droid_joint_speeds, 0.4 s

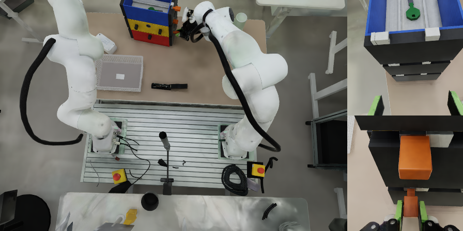R joints 58 17 -35 -117 80 133 -109, 564 -23 111, 14 76 -64, 98 -18 0, 20. L joints -18 40 50 -59 -68 68 117, 675 337 279, -11 -66 -74, -99 17 0, 82. Camera -173 -29 1164, 22 1 -98, 4 -100 0

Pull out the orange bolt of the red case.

[-0.01, 0.00, 0.01, 0.00, -0.01, 0.00, 0.00, 0.51, 0.00, 0.00, 0.00, 0.00, 0.00, 0.00, 0.00, 0.00]
